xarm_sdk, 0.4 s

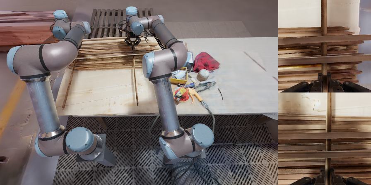R 769 39 106, 0 0 -100, -4 100 0, 11. L 743 500 104, 0 0 -100, -1 100 0, 11. Camera -188 22 944, 52 -2 -85, -3 -100 0
right.set_servo_cartesian([769.4, 39.1, 106.2, -179.9, 0.0, -178.0])
right.set_gripper_position(107)
left.set_servo_cartesian([742.8, 499.8, 103.8, 179.9, -0.1, -179.2])
left.set_gripper_position(104)

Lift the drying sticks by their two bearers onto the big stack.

right.set_servo_cartesian([782.7, 30.3, 101.2, -179.9, 0.0, -178.0])
right.set_gripper_position(4)
left.set_servo_cartesian([756.6, 490.0, 100.2, 179.9, -0.1, -179.3])
left.set_gripper_position(0)
